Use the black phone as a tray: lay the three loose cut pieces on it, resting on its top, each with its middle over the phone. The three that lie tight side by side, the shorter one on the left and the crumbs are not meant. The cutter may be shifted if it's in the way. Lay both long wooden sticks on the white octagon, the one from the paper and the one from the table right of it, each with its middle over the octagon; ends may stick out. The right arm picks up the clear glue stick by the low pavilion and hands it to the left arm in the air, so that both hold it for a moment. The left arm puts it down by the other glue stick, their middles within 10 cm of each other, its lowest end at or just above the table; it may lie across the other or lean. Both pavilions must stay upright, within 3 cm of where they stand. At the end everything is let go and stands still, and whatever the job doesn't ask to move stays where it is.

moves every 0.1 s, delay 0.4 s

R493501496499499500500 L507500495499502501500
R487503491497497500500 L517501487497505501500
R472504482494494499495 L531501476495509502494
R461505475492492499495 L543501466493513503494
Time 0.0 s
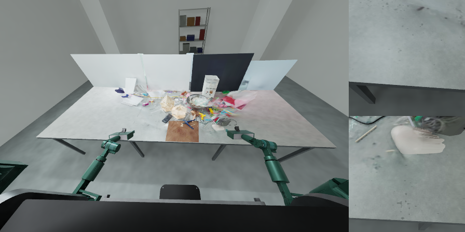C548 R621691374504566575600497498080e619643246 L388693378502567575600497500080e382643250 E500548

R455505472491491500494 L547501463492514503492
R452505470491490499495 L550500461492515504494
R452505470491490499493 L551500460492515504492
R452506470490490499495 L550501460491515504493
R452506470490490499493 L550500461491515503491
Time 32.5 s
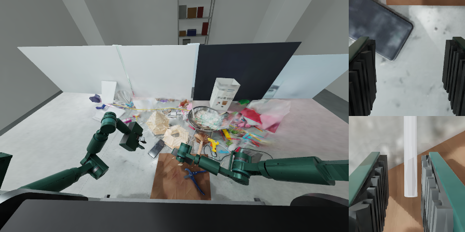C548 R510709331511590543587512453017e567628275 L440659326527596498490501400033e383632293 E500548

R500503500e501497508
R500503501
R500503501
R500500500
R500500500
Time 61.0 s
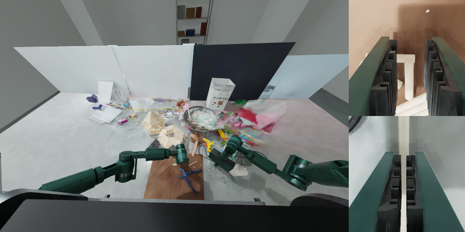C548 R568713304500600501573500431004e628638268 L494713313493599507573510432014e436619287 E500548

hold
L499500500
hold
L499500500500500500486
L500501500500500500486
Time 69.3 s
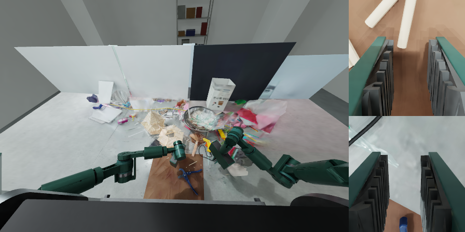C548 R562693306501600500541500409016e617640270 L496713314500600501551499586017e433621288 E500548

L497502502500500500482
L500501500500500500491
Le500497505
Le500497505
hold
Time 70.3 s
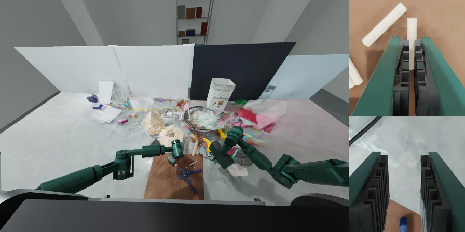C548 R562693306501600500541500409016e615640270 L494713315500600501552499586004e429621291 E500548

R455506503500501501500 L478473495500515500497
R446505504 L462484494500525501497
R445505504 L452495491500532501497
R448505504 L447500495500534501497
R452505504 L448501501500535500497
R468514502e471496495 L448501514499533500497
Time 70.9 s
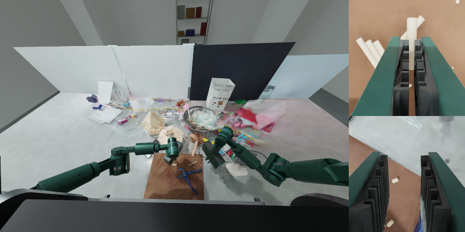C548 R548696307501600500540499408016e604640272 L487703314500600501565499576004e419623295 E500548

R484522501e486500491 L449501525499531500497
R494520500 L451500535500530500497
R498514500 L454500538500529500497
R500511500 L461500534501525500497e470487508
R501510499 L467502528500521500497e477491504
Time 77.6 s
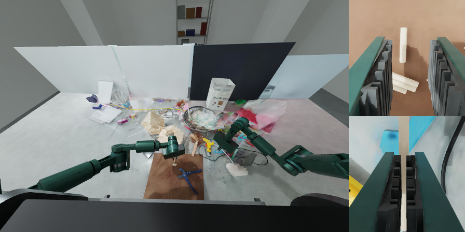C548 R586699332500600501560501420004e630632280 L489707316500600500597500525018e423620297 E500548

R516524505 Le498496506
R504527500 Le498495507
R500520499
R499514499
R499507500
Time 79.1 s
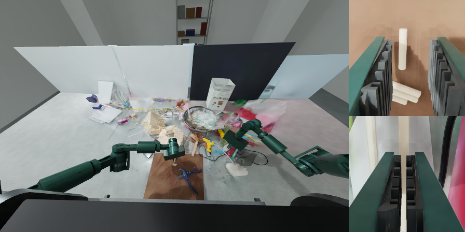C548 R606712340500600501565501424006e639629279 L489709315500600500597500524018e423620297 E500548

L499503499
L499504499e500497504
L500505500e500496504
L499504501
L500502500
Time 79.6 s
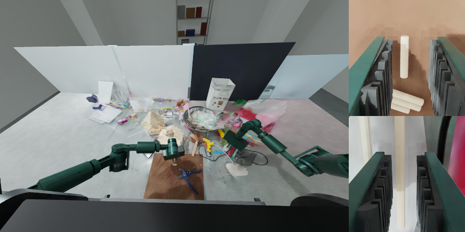C548 R606712339500600500565500424013e639629279 L489711315501600500597499523018e423620297 E500548

R500498500 L500502499
R500496500
R500496500 L500502500
R500497500
R500497500
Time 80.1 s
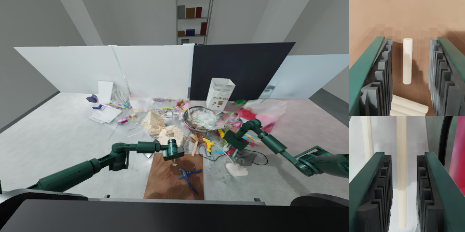C548 R606712339500600500565500424013e639629279 L489713315501600500597499523018e423619298 E500548

R500497500 L500501500
R500496500 L500502500e500496505
R500496500 L500502500e500496505
R501497500
R500500500
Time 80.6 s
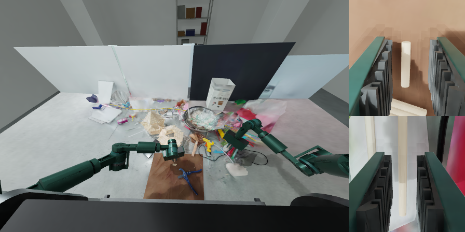C548 R605710339500600499565500424013e640629279 L489713316501600501597499523018e423619298 E500548

R500500500
hold
hold
L500500500500500500481
L500501500500500500481
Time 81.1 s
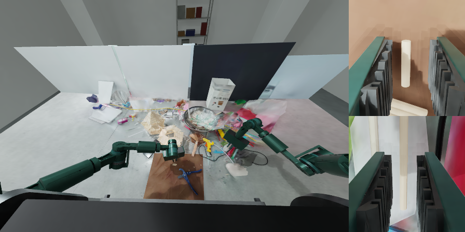C548 R605709339500600499565500424013e640629279 L489713315500600500598500522018e423618299 E500548

L500501500500500500490
hold
hold
hold
R500491499 L499492500
R500482498 L499485500
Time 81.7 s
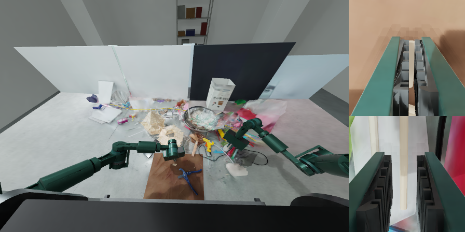C548 R605709339500600499565500424013e641629279 L489713315501600500598499522004e423618299 E500548

R504473481500500500508 L488478497500499500497
R506465464500500500508 L477471493500497500497
R509468452499499500513 L460482490500495501497
R510472448500499500510 L450495486500493500497
R510476451500500499511 L444501493500492500497
R509479457499500499508e520493477 L444502499500492501497
R506486471500500500506e513495484 L445501512501493501497e450508491
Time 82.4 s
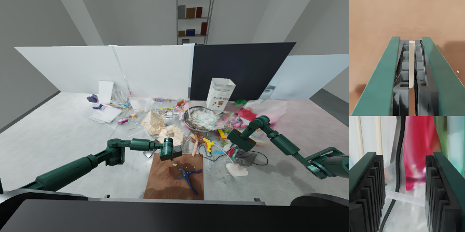C548 R606693327499600500565501424026e650626273 L480702312501600500596499526004e410619303 E500548

R503492482 L448501522500494500497e453504492
R502496491 L451501529500493500497
R501499497 L454501532500493501497
L463502526500495501497
L470503521500496500497
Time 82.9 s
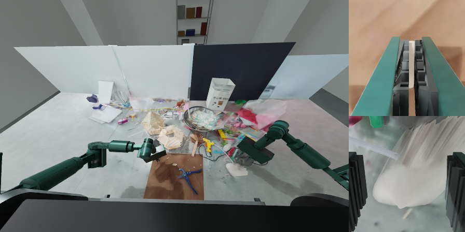C548 R609684307499600500565501424040e660622263 L451703315500600501592500539004e384623303 E500548

L483512512
Re503496505 L494520504
Re504495505 L499517501e504508492
L500511500e504507493
L501506499
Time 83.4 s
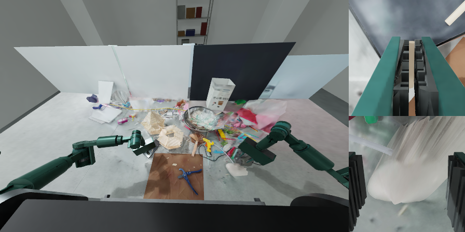C548 R610683307499600500565501424040e661622262 L434705328500600501588499547004e370621302 E500548

hold
hold
hold
hold
hold
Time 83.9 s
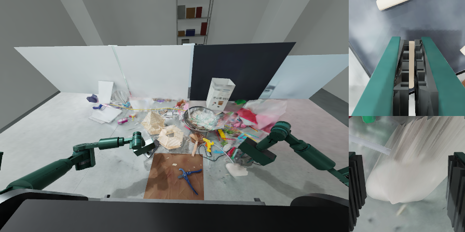C548 R610683306499600500565500424040e662621262 L434710328500600501589500547004e370623300 E500548

L500500500500500500514
L500500500500500500509
L500492500
L500484500
L499469500
L499455501
L493452497
L488455493
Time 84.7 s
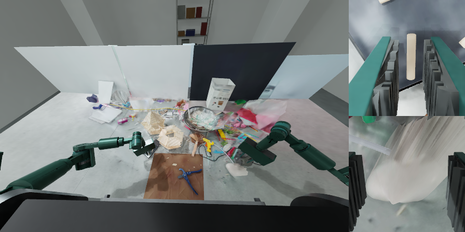C548 R610683306499600500565500424040e662620262 L434707327500600500589500546013e369622301 E500548

L471474482500500500510e473500487
L459490472500500500510e460505472
L451499466499499501513
L451501466500500501509
L456501471500500500510
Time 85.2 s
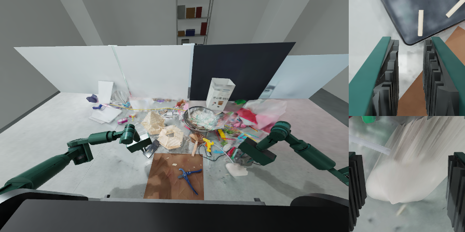C548 R610683306499600500565500424040e662620262 L429685325501600501589498546018e361617301 E500548

L462501474500499500506
L475501483500499501505e479499475
L484500489e490503481
L493500495
L498501499
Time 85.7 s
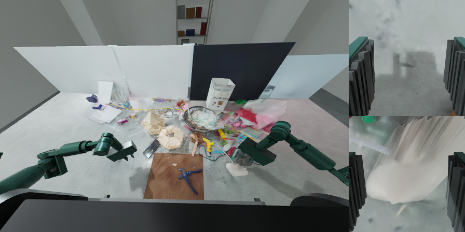C548 R610683306499600500565500424040e662620263 L407685309500600501589500546036e342616289 E500548

hold
hold
hold
hold
hold
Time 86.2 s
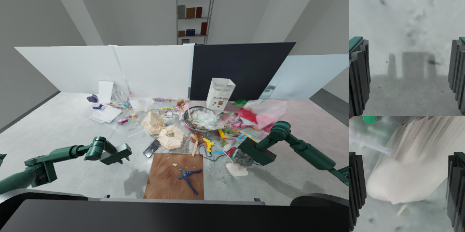C548 R610683306499600500565500424040e662620263 L401685306500600501588500547039e336616282 E500548

hold
hold
hold
hold
hold
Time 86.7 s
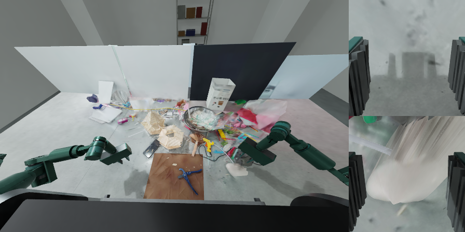C548 R610683306499600500565500424040e662620263 L401685306500600501588500547039e336616282 E500548

hold
hold
hold
hold
hold
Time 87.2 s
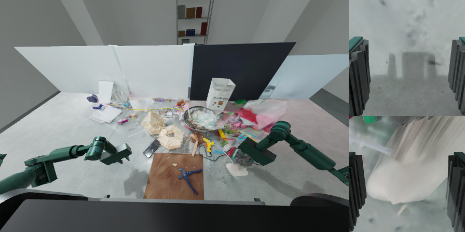C548 R610683306499600500565500424040e662620263 L401685306500600501588500547039e336616282 E500548

done
